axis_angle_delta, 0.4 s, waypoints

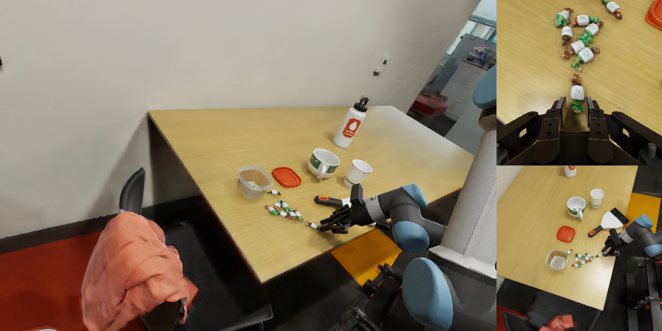R 417 -168 37, 54 20 -82, 34 -94 -1, 25. Camera 296 644 661, 42 -71 -56, -71 -64 29

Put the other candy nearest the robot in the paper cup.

position: 0.2 -0.1 -1.1; rotation: -0.98 -0.05 0.22 0.2; gripper: 2.5
